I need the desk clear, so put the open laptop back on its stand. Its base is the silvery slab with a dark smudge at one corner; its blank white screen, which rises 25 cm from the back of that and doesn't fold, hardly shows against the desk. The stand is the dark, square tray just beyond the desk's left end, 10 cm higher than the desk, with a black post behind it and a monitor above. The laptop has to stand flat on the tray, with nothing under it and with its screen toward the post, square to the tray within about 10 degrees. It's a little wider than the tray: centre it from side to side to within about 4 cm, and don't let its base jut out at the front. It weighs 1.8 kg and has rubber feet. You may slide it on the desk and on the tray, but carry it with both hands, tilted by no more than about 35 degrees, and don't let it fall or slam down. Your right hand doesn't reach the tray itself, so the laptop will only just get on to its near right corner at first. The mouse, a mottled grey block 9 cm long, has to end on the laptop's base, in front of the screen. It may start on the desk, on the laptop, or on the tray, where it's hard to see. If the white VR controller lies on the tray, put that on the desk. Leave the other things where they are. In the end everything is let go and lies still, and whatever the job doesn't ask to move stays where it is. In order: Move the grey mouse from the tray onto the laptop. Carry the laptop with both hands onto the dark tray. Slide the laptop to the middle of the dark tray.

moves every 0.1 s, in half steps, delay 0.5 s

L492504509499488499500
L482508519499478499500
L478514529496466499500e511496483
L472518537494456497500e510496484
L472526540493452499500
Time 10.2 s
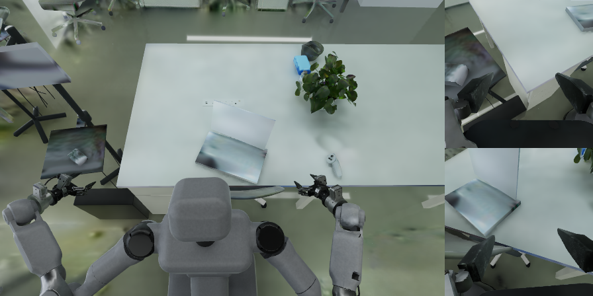C562 R597777361469559575592499540088e595740218 L342776360538559572587505450088e365752235

L468526544494446497500
L471522550496446496500e476398488
L463536545489442497500e462390511
L461540546487438499500e454430542
L461538549489436497500e449464570
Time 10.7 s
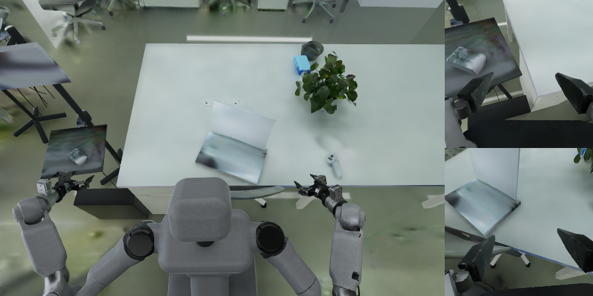C562 R597777361469559575592499540088e595740218 L333780368511562578599502484088e366750233

L464536552489436497500e442474594
L461536552490436496500e437470617
L464530552490440496500e444464627
L466528545491448497500
L470518532494462500500
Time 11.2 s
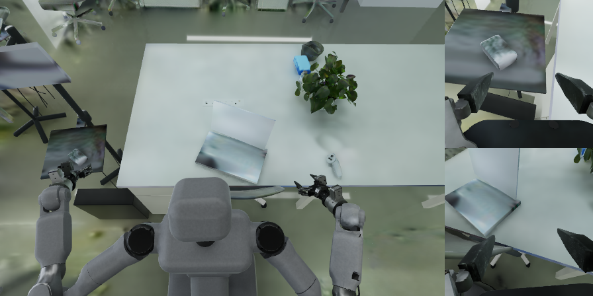C562 R597777361469559575592499540088e595740218 L323785380475564573594499534088e359737240

L475514520496472499500
L485508510497484500500
L493502504
hold
hold
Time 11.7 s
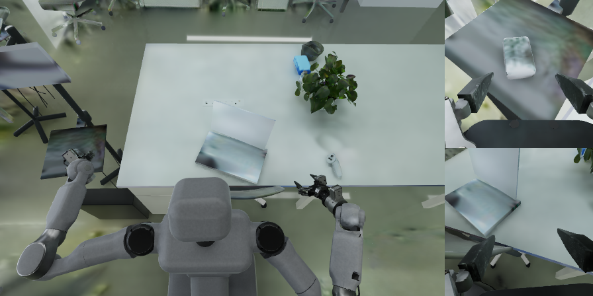C562 R597777361469559575592499540088e595740218 L314791391447569548567500574088e348730263

hold
L483520512
L467540523
L455552524499496499500
L451552522
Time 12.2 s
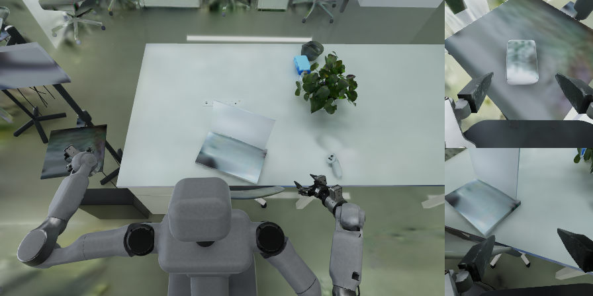C562 R597777361469559575592499540088e595740218 L312792393443570544562501578088e347728272

L459542519
L468532511
L483518506499500501460
L493506502499500501460
L499500501501500501460
L501498501501500501460
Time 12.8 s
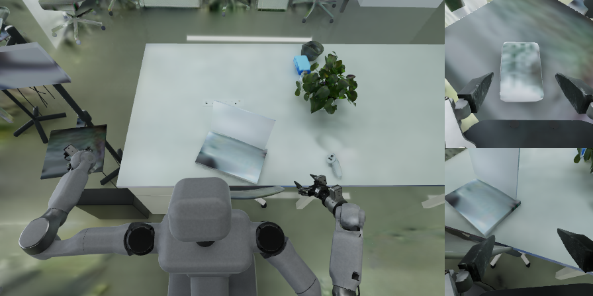C562 R597777361469559575592499540088e595740218 L304803399444570543561500579088e346726279

L501500501500500500460
L500500500500500500460
hold
L500484500
L500470500
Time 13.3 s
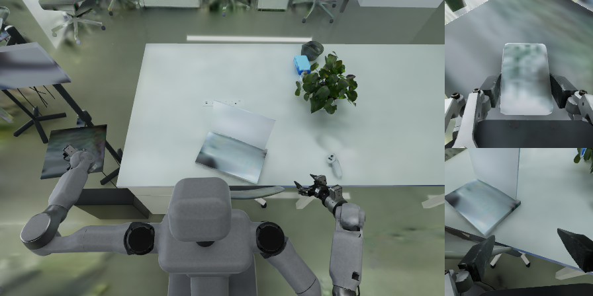C562 R597777361469559575592499540088e595740218 L302805400443570543561501579060e346725282

L500448503
L500438503
L501456504
L501482504
hold
hold
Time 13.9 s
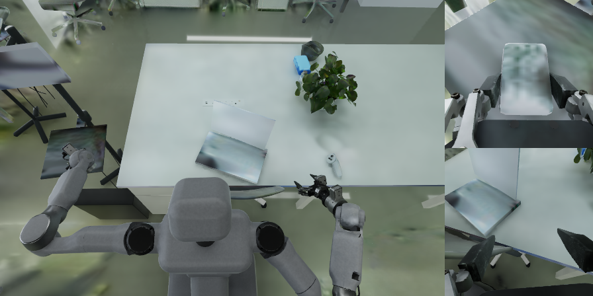C562 R597777361469559575592499540088e595740218 L302800400443570542561502579060e346725281

hold
L531500502500508500490
L561500506500516500490
Re504466496 L598498514501524499490
Re506456497 L618496516501528499490
R501506496 L633498517500532500490
L638498519500534500490
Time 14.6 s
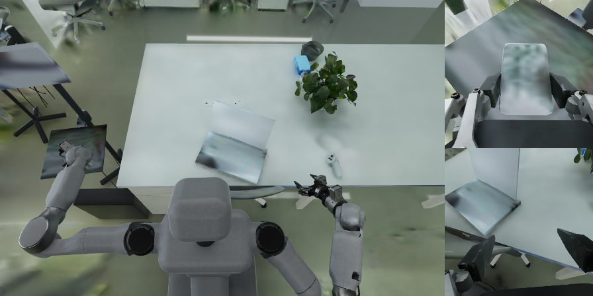C562 R597777361469559575592499540088e595739218 L304795400443570544562501578060e346726279

Re504464499 L639500517501534499490
Re506456500 L636500514501534499490
L637502513500534500490
L640502513500534500490
L643502516500534500490
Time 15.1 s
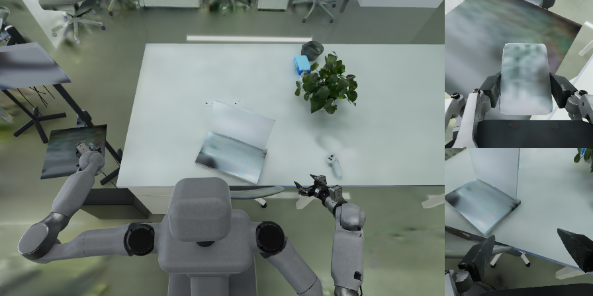C562 R597777360469559574592499540088e596735217 L332795404456570556579501561060e346727275

Re504464501 L639500514500534500490
Re504462501 L639500514500534500490
R500504497 L637502513500534500490
L640502513500534500490
L636502511500534500490
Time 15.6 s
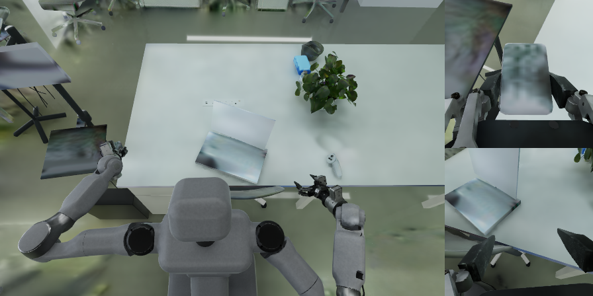C562 R597777360469559574592499540088e596730217 L366795407474570567593501536060e346726278

L637502513500534500490
Re503480503 L635504513500532500490
Re501480501 L636508511500532500490
L633512512500530500490
L630518512500528500490
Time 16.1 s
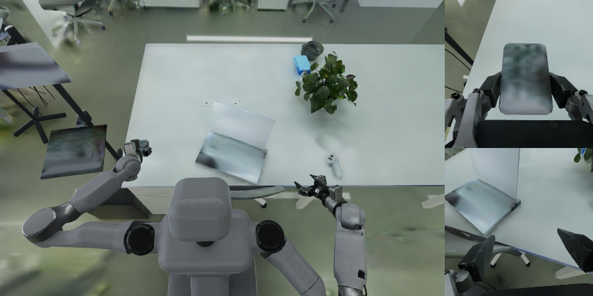C562 R597777360469559574592499540088e596726217 L400795411495570571600501506060e347723292

L630522514500528500490
L629528513500526500490
L628530514500526500490
L628532514500526500490
L626530516500524500490
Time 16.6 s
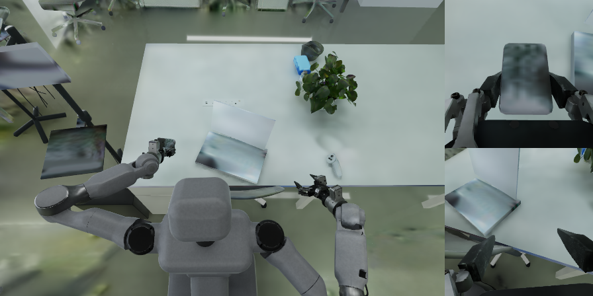C562 R597777360469559574592499540088e597724217 L435797414514570570598501479060e352719313

L628530514500524500490
L626528516500526500490
L625530517500524500490
L621530519500522500490
L605534515500520500490
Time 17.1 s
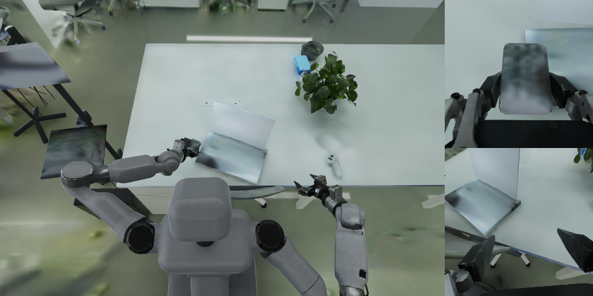C562 R597777361469559575592499540088e597724217 L468805417530570564590501457060e366720338

L585538515501516499490
L555544512500510500490
L535546506500506500490
L517538505
L506532500e517500508
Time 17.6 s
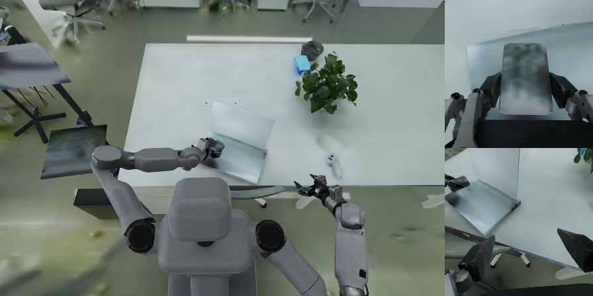C562 R597777361469559575592499540088e597724217 L499813420544570556578501438060e385724355

L501516501500500500523e511492505
L501506501500502500523
L501500501500500500520
L500500500500500500508
hold
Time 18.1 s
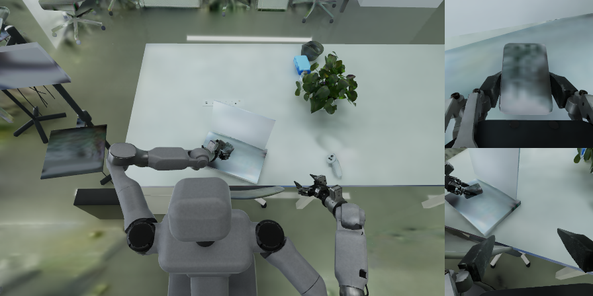C562 R597777361469559575592499540088e597724217 L508822421547570554575501434060e394729361

hold
hold
hold
R495498520501496504461 L488476486
R489496537506490508461 L477450475501502501500
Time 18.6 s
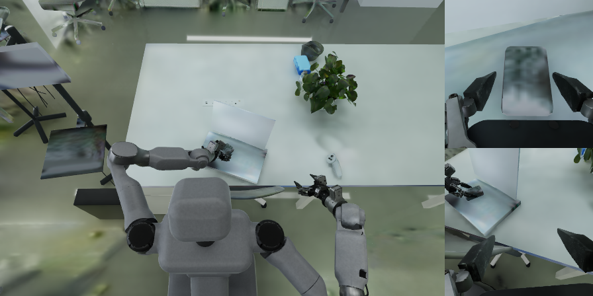C562 R597777361469559575592499540088e597724218 L508823421547570554575501434081e394728361

R484496560509484514470 L463440464516508507500
R482498574510482518489 L458442457526516511500
R478498590512478520500 L449466443533526518470
R476498597512474522500 L444474449544532523470
R477496602513474524500 L444494446551536527478
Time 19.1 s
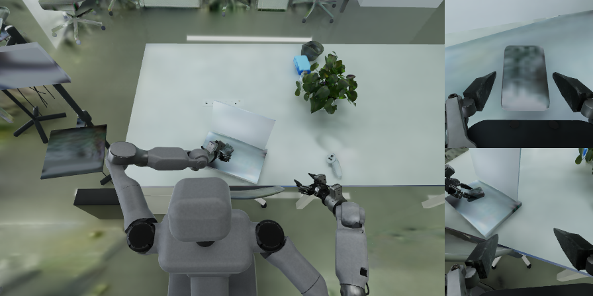C562 R596776364464556575590500543061e601725223 L505819419547570554574501433082e391725359

R478498607513474524500 L449504449556538529493
R477500605512474522500 L454516450556538529500
R477504608513474521500 L455522457554538527500
R479504605512474520500 L460528461554538530500e489510492
R481510601510474518500 L461530468554536530500e496516499
